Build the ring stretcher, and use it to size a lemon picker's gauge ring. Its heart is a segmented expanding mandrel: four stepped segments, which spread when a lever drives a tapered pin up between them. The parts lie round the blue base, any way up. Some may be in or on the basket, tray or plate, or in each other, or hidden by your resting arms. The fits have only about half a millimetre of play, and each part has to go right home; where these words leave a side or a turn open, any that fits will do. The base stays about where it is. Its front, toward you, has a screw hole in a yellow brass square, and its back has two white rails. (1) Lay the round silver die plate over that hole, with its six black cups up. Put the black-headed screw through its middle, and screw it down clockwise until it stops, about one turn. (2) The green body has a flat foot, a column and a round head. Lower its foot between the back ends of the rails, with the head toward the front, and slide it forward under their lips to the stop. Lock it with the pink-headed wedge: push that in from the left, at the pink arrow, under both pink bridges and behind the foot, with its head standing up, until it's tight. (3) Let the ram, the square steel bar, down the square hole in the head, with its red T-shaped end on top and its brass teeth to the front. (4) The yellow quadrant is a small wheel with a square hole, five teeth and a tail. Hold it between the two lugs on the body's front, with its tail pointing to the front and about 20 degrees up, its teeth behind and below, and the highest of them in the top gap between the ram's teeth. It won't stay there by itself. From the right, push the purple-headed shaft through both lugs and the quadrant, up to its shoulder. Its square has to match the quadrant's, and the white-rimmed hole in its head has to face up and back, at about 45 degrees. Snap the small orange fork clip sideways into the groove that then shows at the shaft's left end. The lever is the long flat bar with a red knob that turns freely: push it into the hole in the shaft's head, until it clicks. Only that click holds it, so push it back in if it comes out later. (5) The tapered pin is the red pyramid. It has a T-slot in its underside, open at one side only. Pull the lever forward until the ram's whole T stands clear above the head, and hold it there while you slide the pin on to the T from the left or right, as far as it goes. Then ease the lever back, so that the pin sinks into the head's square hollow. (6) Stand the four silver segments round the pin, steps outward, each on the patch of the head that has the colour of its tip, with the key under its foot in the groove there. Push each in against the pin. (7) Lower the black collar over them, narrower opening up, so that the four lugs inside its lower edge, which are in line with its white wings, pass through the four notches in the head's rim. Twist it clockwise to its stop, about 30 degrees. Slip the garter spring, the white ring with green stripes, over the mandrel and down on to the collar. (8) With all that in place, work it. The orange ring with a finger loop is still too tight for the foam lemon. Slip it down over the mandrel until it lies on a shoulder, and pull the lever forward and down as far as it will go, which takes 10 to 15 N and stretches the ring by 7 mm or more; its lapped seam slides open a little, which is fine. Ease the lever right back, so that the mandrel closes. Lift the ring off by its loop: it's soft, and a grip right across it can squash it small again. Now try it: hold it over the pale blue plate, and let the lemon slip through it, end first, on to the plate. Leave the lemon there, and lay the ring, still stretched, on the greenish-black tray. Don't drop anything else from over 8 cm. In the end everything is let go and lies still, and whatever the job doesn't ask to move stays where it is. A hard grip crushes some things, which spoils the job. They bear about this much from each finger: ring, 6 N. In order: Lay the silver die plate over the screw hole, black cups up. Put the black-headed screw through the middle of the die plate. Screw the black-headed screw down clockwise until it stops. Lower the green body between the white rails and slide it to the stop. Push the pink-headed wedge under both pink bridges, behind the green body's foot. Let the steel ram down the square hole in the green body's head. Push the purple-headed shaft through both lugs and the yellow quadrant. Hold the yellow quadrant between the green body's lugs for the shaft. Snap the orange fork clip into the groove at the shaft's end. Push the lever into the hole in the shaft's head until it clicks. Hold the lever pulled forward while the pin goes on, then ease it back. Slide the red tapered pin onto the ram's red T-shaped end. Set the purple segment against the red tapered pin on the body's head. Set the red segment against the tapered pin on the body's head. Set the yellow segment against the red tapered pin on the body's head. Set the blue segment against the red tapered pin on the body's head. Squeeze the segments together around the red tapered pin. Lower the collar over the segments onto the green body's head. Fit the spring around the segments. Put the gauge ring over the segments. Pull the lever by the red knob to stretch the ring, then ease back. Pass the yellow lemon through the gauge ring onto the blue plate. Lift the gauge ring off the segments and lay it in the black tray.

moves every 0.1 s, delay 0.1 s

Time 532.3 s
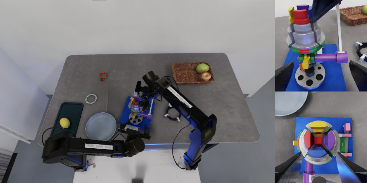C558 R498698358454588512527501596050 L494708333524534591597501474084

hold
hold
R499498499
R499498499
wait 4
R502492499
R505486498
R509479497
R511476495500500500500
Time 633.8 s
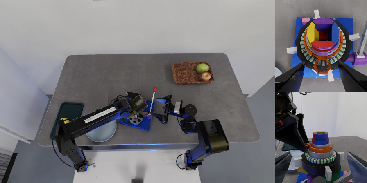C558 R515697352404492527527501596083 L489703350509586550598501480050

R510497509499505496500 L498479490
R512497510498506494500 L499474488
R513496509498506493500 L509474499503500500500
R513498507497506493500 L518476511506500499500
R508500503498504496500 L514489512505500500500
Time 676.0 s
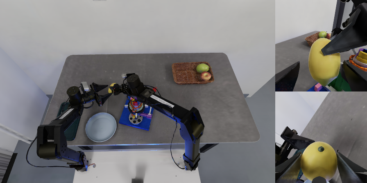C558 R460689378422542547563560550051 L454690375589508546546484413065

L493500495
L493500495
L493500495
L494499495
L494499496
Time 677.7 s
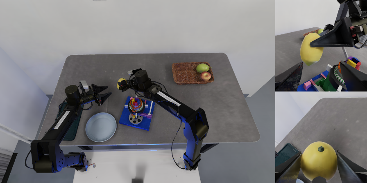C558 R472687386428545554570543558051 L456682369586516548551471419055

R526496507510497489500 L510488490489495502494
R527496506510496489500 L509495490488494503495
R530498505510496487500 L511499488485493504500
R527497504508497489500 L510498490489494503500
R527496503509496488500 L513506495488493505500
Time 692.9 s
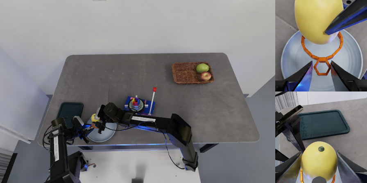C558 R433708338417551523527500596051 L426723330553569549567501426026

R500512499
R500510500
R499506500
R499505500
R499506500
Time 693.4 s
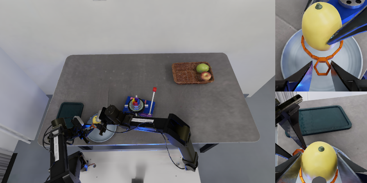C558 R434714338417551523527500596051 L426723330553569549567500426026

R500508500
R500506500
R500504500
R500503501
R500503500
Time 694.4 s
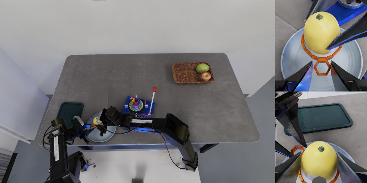C558 R434717338417551523527500596053 L426723330553569549567500426026

R500500501500500500512
hold
hold
hold
hold
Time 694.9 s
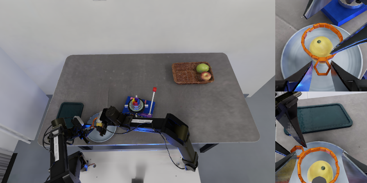C558 R434717338417551523527500596068 L426723330553569549567500426026

hold
hold
hold
hold
hold
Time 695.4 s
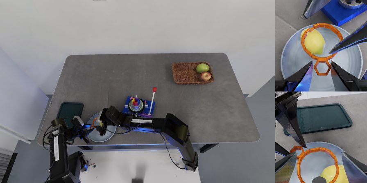C558 R434717338417551523527500596068 L426723330553569549567500426026

hold
hold
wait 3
R505495498 L491499507500498501500
R510490497 L481499512499496501500
R516484495 L470499517500494502500
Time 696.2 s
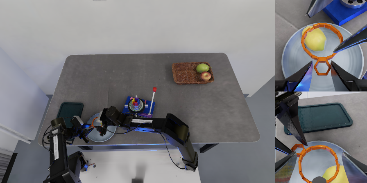C558 R435717338417552523527500596068 L425723331553570549569499427026

R517481495 L466500518500494503500
R516483495 L468500517501495503500
R518483499 L466501515501495502500
R521482502500501499500 L463503513500494502500
R521482504 L465504511500494502500
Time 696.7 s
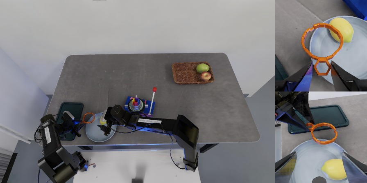C558 R442709337417551523527501596068 L409724338546571553576498435026

R524482507500503498507 L465505509500495502500
R528483512500505497507 L463507507500495502500
R529482514500506498505 L464508505500495502500
R531482514500506498507 L465509503500495502500
R533482513499506497506 L464510501500495501500
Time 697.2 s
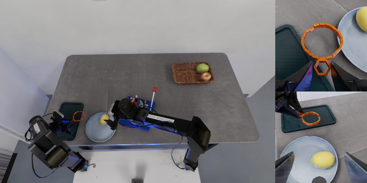C558 R454700342420553528533501594075 L392727341540572556582498443026

R533483513499506497500 L464511500500495501500
R533483510499506497505 L467512498500496501500
R534482508500505498505 L469513496500496501500
R534482507500505498500 L471513496500496501500
R535483506500506498500 L480514497
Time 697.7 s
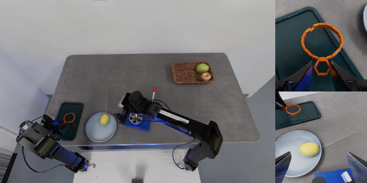C558 R469692348425557535543501590084 L377733340535573559587499451026

R536485504499506497500 L488514498
R535485503499506497500 L492514498499499501500
R536489505499507497500 L495511499
R538492506499507497500 L498509499
R537494507499507497500 L499507499
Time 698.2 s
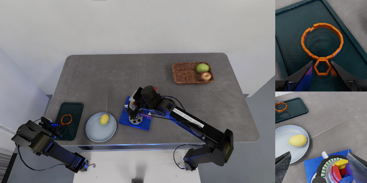C558 R485686351432560541552501585084 L372738340532573561588500452026

R536499507498508497500 L500505499
R536502508498509497500 L500504499
R536503509498509497500 L500503498
R537503508498509497500 L500503498
R538504507498510497500 L501503498
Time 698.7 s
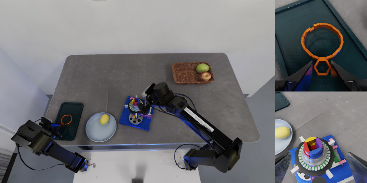C558 R502686356441565549564501577084 L371739340532573561588501453026

R538504505498509497500 L501503498
R538504504498510497500 L500503498
R539504502497510497500 L500502498
R538504500497510497500 L500502498
R538504497497510497500 L500502498
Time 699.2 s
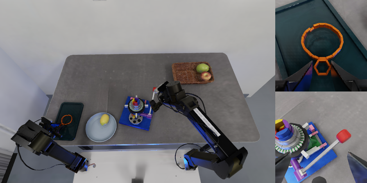C558 R521688360454570555577500564084 L371739340532573561588501453026

R538505495497510497500 L500502499
R538505495497510497500 L500502499
R538505493497511497500 L501502499
R538505490497511498500 L501502499
R537505489497511498500 L500502499
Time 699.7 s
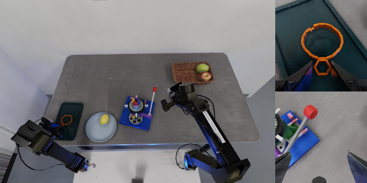C558 R539690359467574558587500549084 L371739340532573560588500453026

R536505487496511498500 L500502499
R535506484496511498500 L501502499
R533506483496511498500 L500502499
R519503488497506499500
R515503489498505499500
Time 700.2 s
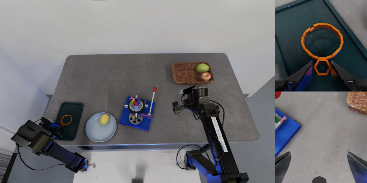C558 R555693354480579558595500532084 L371739340532573560588500453026

R515502488498506499500
R516502487498507499500
R514503489498506499500
R512503491499505499500
R510502492499504499500
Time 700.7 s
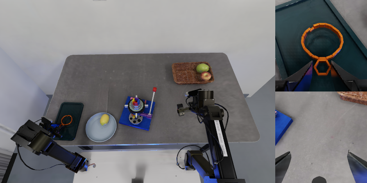C558 R562694349486581557597501523084 L371740339532573560588500453026

R508501494
R507501494500502499500
R506501493500502499500
R505500493499502500500
R505501494499502500500
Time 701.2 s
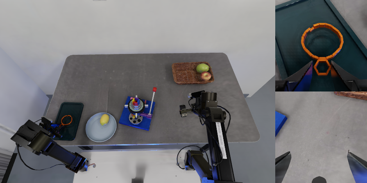C558 R566695347489582556598500518084 L371740339532573560588500453026

R503500496
R500499497
R499499497
R499499498
R499499498
R499499498
R499499498
R499499498
R499499498
hold
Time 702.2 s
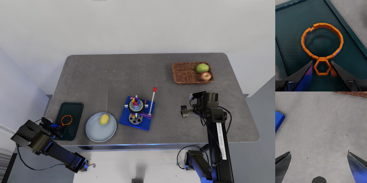C558 R567695346490582556599500517084 L371740339532573560588500453026

hold
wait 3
L500502500
L499505500
L499507500
L498508500
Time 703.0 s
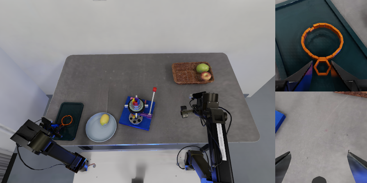C558 R566695346490582556599500517084 L371741339533573560588499453026

L498507500
L498506500
L499505500
L499504500
L499502500
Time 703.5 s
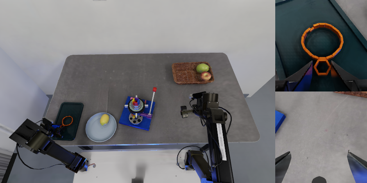C558 R566695346490582556599500517084 L371744340533573560588499453026

hold
hold
L500501499501500500525
L500501499501500500525
L500500500501500500516
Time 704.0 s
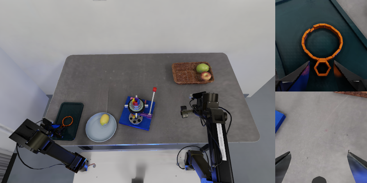C558 R566695346490582556599500517084 L371744339533573560588499453042

hold
hold
hold
hold
hold
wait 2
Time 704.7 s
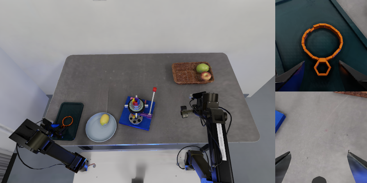C558 R566695346490582556599500517084 L371744340533573560588499453050

hold
L497495495
L494489490
L493480486498500500500
L494475485
L504474492491499499507
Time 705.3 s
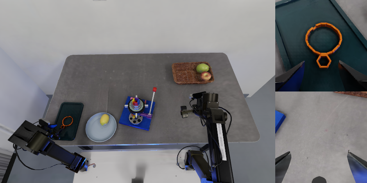C558 R566695346490582556599500517084 L368739336532573561589500453050

L514475500486497498507
L523473508483494499512
L526473509481490500509
L527471508483487502513
L525471505484485503509
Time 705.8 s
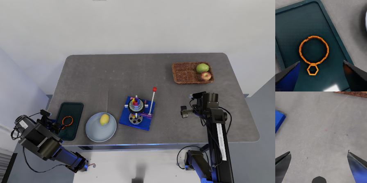C558 R566695346490582556599500517084 L376725339528584547591493459066

L525470502488483504512
L525469500490481505508
L525467497494480506509
L524466496496479506505
L523465492500478505500
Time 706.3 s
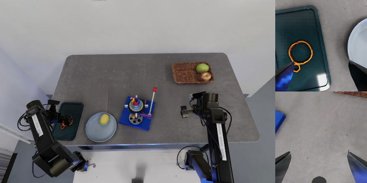C558 R566695346490582556599500517084 L390710341512591540598495482082

L522465489503478504500
L519467486506478503500
L516468485507478502500
L509476488506483501500
L503484492505487501500
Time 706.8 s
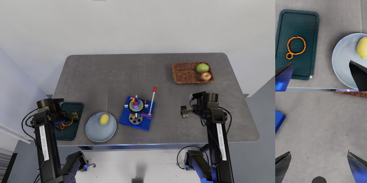C558 R566695346490582556599500517084 L401695335496588547600500510083

L499492497503492501500
L497495499502496502500
L496496501501498502500
L496496501501498502500
L496496501501498502500
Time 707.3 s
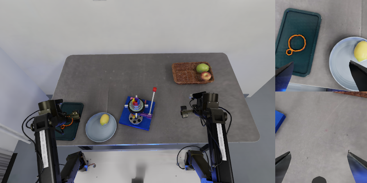C558 R566695346490582556599500517084 L403693334493587548599499517083

L496496501502499503500
L496496501502499503500
L496496501502499503500
L496497501501498502500
L496497501501498502500
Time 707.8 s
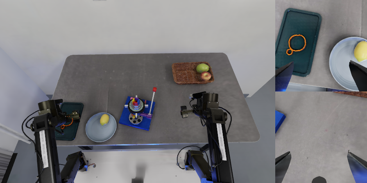C558 R566695346490582556599500517084 L403693334493587548598499518083

L496497501502499502500
L496496501502499503500
L497497502502499502500
L497497502
L496497502
L496497502501499502500
L497497502
L497496502502499502500
L497496501502499502500
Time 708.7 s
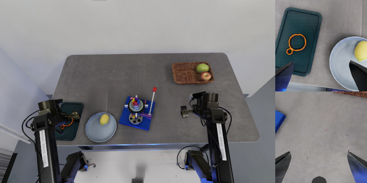C558 R566695346490582556599500517084 L402693334493588548598499518083

L497496501502499502500
L497496502502499502500
L497496502502499502500
L497496502502499502500
L497496502502499502500
L497496502502499502500
L497497502502499502500
L497498501
L498499500
hold
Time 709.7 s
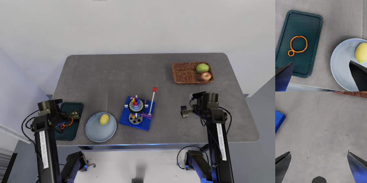C558 R566695346490582556599500517084 L402692334491586549598500518083

hold
hold
R494501498501496502500
R489501497503493503500
R481500495505487506500
R476498494507484508500
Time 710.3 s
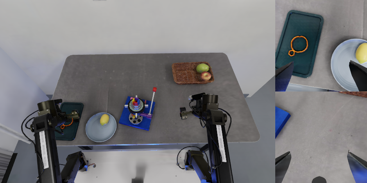C558 R564696345484581556597503523084 L402692334491586550598500519083

R473497492508482509500
R473496492510481508500
R474494492511482508500
R475493491511482508500
R476492490512482508500
